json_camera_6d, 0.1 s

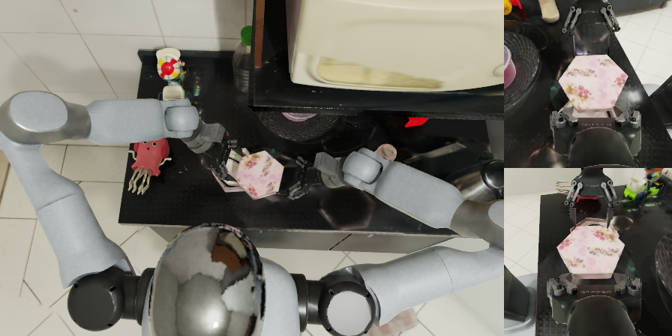R 87 35 1201, -65 10 76, 26 -91 34, 85. L -37 2 1212, 51 42 75, -28 91 -32, 82. Camera 1217, 1 -34 -94
{"right": {"position": [0.087, 0.035, 1.201], "rotation": [-0.718, -0.411, -0.562, 0.257, -0.906, 0.335], "gripper": 0.085}, "left": {"position": [-0.037, 0.002, 1.212], "rotation": [0.814, 0.041, -0.579, -0.276, 0.905, -0.323], "gripper": 0.082}}

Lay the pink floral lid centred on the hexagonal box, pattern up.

{"right": {"position": [0.071, 0.033, 1.201], "rotation": [-0.709, -0.421, -0.566, 0.275, -0.904, 0.327], "gripper": 0.082}, "left": {"position": [-0.048, -0.003, 1.214], "rotation": [0.802, 0.063, -0.595, -0.307, 0.897, -0.319], "gripper": 0.078}}
